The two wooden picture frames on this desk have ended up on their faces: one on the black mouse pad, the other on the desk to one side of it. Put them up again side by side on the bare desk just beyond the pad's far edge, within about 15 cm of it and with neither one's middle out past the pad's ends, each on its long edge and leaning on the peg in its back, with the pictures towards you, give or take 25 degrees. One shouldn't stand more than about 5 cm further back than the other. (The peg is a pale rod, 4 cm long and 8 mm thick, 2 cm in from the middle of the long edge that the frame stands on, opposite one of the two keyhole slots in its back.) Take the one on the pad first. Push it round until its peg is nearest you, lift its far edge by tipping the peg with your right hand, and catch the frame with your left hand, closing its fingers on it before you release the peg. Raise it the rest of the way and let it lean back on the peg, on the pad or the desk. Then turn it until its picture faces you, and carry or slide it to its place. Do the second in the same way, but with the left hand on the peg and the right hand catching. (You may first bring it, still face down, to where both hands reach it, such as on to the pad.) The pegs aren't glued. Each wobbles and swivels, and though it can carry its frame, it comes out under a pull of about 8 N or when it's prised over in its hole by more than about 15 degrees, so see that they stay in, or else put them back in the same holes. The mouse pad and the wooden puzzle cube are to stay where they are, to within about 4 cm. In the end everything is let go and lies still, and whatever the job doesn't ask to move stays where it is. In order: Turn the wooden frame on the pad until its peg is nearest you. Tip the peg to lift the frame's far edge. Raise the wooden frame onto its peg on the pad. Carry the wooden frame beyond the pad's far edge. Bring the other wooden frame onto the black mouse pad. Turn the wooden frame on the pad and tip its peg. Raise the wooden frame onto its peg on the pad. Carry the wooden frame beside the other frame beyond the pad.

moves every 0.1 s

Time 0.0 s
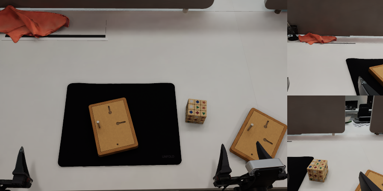C560 R566672311489499599599507511088 L422671311505500600600496495088

R490503501499496498500 L507503504496502502500
R481506502498492495500 L514505508492504503500
R471509504497489492500 L521504513489506505500
R467509505497488490500 L524502516489506506500
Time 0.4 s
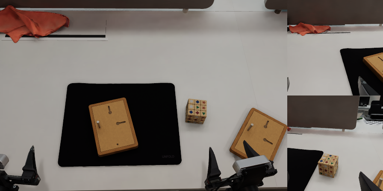C560 R558676311477505597597502523088 L428676314512515598599498489088

R477505504498492492500 L517500511493504505500
R478504504499491492460 L517501511492504505460
R472504505499489492460 L521503514489506505460
R476501504500491494460 L517503511491505504468
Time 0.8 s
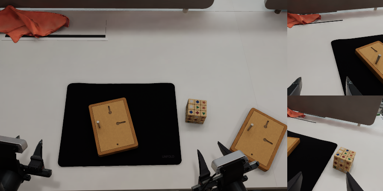C560 R548681312464514592593493537049 L436678319517529594598502482051

R475499504500490493460 L518505511491505505487
R470502505499489492460 L523507513488506506500
R475501504500490494473 L518505511490505505500
R475501504500490494492 L517507510489505505500
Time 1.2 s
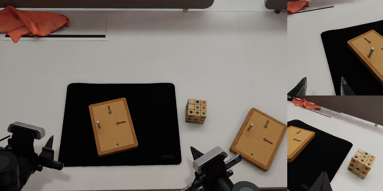C560 R539683312454521586586487550000 L443681324521543587597505474043

R469502506499488492500 L522507513488506506500
R474502504500490494500 L518505510490506504500
R474502504500489494500 L518507509490506504500
R469504505499487492500 L523508512487507505500
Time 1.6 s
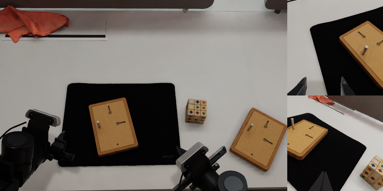C560 R529687313445529578576481562000 L450683329524557579594506467043

R473502503499489494500 L520506509489506505500
R473504503499489494500 L519507508489507505500
R468505504498488493500 L522509510487507506500
R474504503499490494500 L519507508489506504500
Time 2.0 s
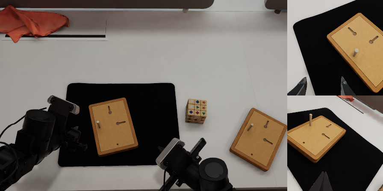C560 R519689314437538568564477573000 L458686334526570567591506459043

R473505503498489493500 L519507507488506504500
R471509503497488492500 L521508509487507505500
R474507501498489493500 L519507507489507504500
R479508500498490494500 L515507504490506504500
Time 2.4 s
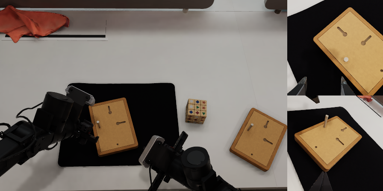C560 R510692315432545558552474581000 L465689338526580555588504452043

R481507501498491494500 L514505505491505504500
R482507501498491495500 L514505505491505504500
R485506500498493495500 L512504503492505503500
R489505500498495497500 L508503501494504502500
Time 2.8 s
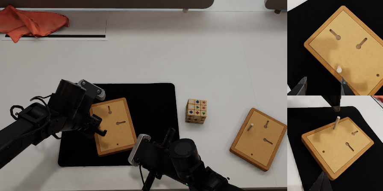C560 R504695316430551550543473586000 L470691341526585545585502448043

R492505499499495497500 L507502500495503501500
R494506499499495497500 L507502500495503502500
R494506499499495497500 L507502501495503502500
R494505500499496498500 L507502501495503502500
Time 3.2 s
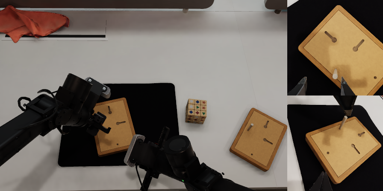C560 R502697316429554546537473589000 L472692343525588540584501445043

R494505500499496498500 L506502500495503501500
R495504500499497498500 L505501499496503501500
R497502499 L503500498
R498500499 L502499498
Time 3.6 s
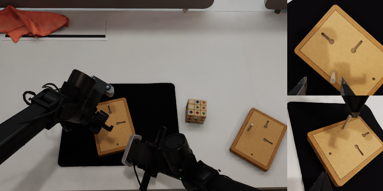C560 R501698316430556544534473590000 L474693343525590536583500444043

L501499498
L501499498
L501499498
L500499498
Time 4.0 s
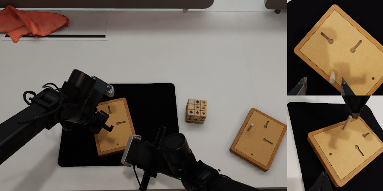C560 R501698316429556543534473590000 L474693343525590536583500443043

hold
hold
hold
hold
R499509500 L502507499
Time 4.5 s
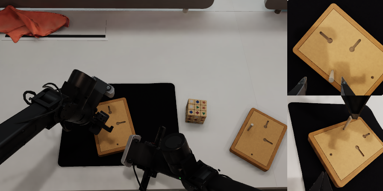C560 R500698316429556543534474590000 L474693343525590535582500443043

R497518500 L503515498
R496527501 L504523498501500499500
R495530503501499501500 L504526499
R496524504 L503521501
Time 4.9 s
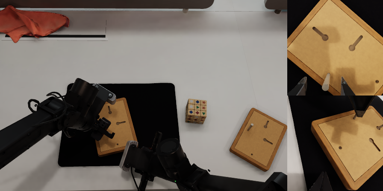C560 R499710316430558541532475591000 L475701341525590535582499442043

R497516504 L503515502
R498505505 L501508502501499499460
R500501505 L501505501501499500460
R500500505 L500503501501499500471
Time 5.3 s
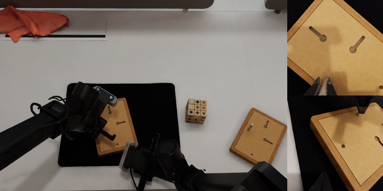C560 R498712317428556541532474591000 L476703341526590536581499442008

R500500505 L500503501500499500491
R500500506 L499502502
R501500506 L499501502
R503500507499499499500 L500500502
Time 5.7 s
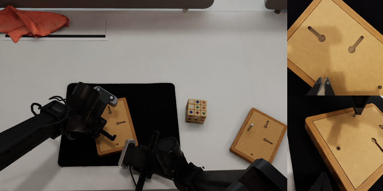C560 R498712319428556541532474591000 L476703341526590535581499442006

R505500508498497499500 L501498503
R512501513494492497500 L506498506
R518503517491487496500 L510497509
R524503523489485494500 L513498510
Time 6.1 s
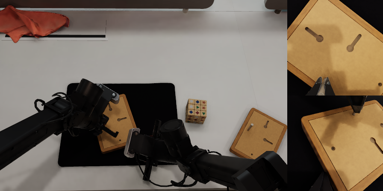C560 R502712325426561528521481596000 L477703344525590536582500443006

R525504524488483493500 L515499508
R524503525488484493500 L515499506
R523503526488485493500 L515499504
R515502515493491495500 L512499501
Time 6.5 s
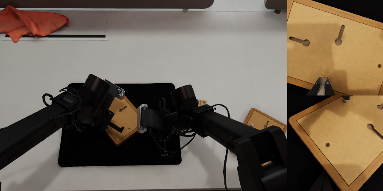C560 R510712337428569506503494600000 L480703347523590536582501443006

R512502516492493496500 L512499502
R511501523490494497500 L513498504
R509500519493496498500 L512498503
R508500522493500499500 L513499501500502497496
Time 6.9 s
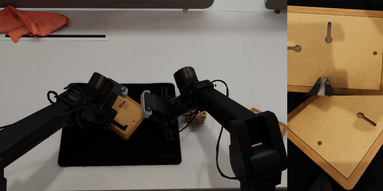C560 R513712345430571495498504600000 L482703348523590536582501443006

R505500527489502499500 L512499502
R503500520492502500500 L511498503
R500500520492505501500 L512498502
R497500524490509503500 L511498502
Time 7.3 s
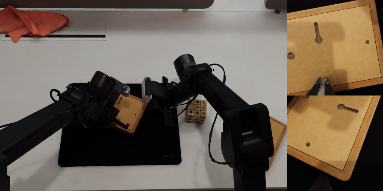C560 R514711355430571491502515599000 L484703350523590536582502443006

R497500520492508503500 L511499501
R494500516492509504500 L511499500
R491499517492511505500 L510498501
R490499517492511506500 L510498500
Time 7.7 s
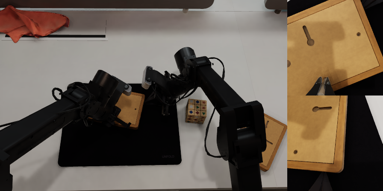C560 R513711362426567493514525596000 L485703350523590536582502443006

R489499514494511506500 L510499500
R489499511495510506500 L509499500
R489500509496509506500 L508499500
R488499508497507505500 L509499500
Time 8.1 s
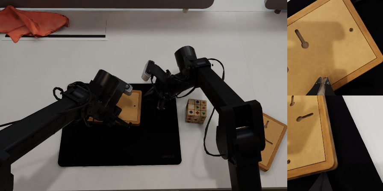C560 R511711366422563499525533591000 L485703350523590536582502443006

R490499505498505503500 L509499500
R489500504498504503500 L508499500
R488500503496505505500 L506499500
R487499504497506505500 L506499500
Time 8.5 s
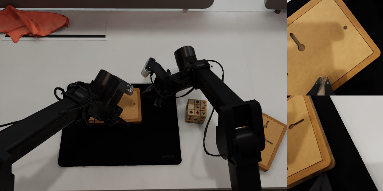C560 R509711368420560503531537588000 L486703350524590536582501443006

R488499501498504504500 L505499500
R490500499 L503499501
R491500497 L502499501
R492500496
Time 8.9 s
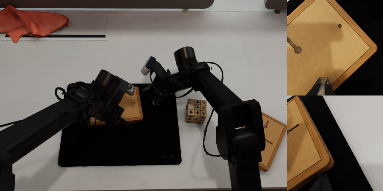C560 R508711369419558505533538586000 L487703350525590536582500442006

R493500495
R493500495
R493500495
R493500495
R499493496499500499500 L500500501500499500532
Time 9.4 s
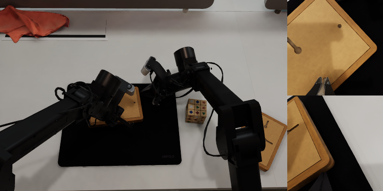C560 R508711369419559506533538586000 L488702350526590536582499442009

R505487498498501499500 L500500501500499500532
R507482496497505496500 L497497500500499501523
R509478497496509494500 L490496499499498504505
R503480496497512492540 L490484499499499501500
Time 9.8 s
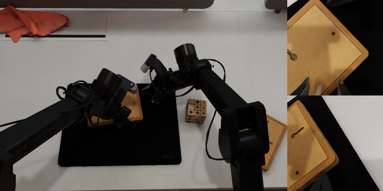C560 R509706368423563508540538583005 L490700351529589536581497442036

R497485492496514491540 L490474499499500499500
R491489490495515490532 L490473498498503493500
R490487491496516490512 L490477498497505489500
R491487492496516490500 L485488498496507486527
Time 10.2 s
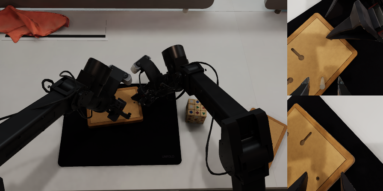C560 R504702363434573516557536574041 L489691351542585533578486439041

R492488492496517490500 L480495499496507485527
R492489490496517490500 L478499500496508483515
R492489488495517490500 L478500501497508483500
R493488489495516490500 L479500501497508483500
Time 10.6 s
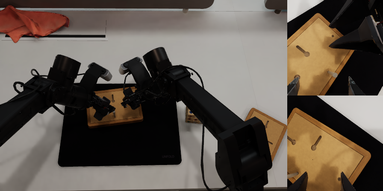C560 R498698358447582523573530561041 L481691353563574526567466434062

R493488490495517490500 L479499500497509482500
R494487490496517490500 L479499500497509482500
R493487489496517490500 L479503499496509482500
R494488488496517490500 L479504498496509483500
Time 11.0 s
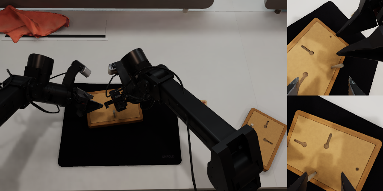C560 R492693353462588527586523546041 L474690354581556518550450429062

R494490488495517489500 L479503497496509482500
R495494488494517488500 L479501497495508482500
R498495488495516489500 L481500497495508483500
R502496492496512492500 L487500495496506488500
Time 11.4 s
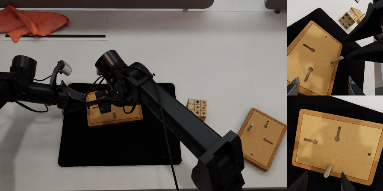C560 R486690348476593527594515531041 L467691355592538509532440427062

R504498495497510493500 L489500494496505489500
R505500497498510493500 L489499495497505490500
R504501496498509493500 L488500496496504490500
R503500496498508493500 L489500495496503492500
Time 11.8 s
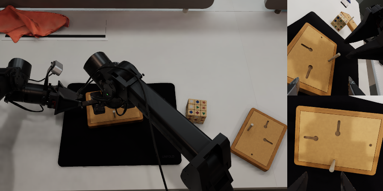C560 R484689346485595527597510522041 L464691356596527504520436426062

R506500499499506495500 L493499495496502494500
R508503500499506495500 L494499495496502494500
R508504502499507495500 L492499496496503493500
R507505501499507494500 L490499495495503492500
